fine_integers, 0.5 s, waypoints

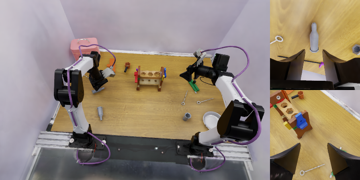R 397 -241 203, 60 70 -38, 76 -65 0, 69. L 345 313 60, 6 -10 -99, -86 -52 0, 44. Camera -171 36 843, 54 2 -84, 6 -100 2
39684,-24126,20344,-20726,-9448,-13929,6942,34489,31305,5957,26799,-15142,1651,4426

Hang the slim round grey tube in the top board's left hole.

39764,-24133,20427,-20685,-9448,-13970,7028,34599,31027,3748,26799,-15132,1654,4426
